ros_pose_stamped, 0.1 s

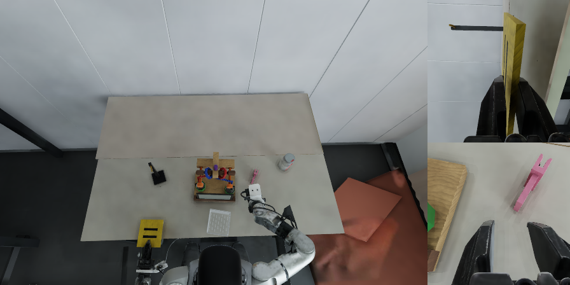R 346 -153 60, 77 6 -64, 16 -98 11, 29. L 112 291 42, 100 1 -2, -2 -1 -100, 5. Camera 78 22 1104, 44 1 -90, 3 -100 1
right_pose: {position: {x: 0.3461, y: -0.1534, z: 0.0596}, orientation: {x: 0.901, y: 0.095, z: 0.424, w: 0.014}}
right_gripper: {position: 0.0291}
left_pose: {position: {x: 0.1124, y: 0.2912, z: 0.0416}, orientation: {x: -0.509, y: 0.499, z: -0.497, w: 0.495}}
left_gripper: {position: 0.0049}

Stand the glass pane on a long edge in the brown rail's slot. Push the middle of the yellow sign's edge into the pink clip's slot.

right_pose: {position: {x: 0.3530, y: -0.1560, z: 0.0607}, orientation: {x: 0.891, y: 0.023, z: 0.453, w: 0.023}}
right_gripper: {position: 0.0299}
left_pose: {position: {x: 0.1122, y: 0.2914, z: 0.0418}, orientation: {x: -0.509, y: 0.498, z: -0.497, w: 0.495}}
left_gripper: {position: 0.0000}
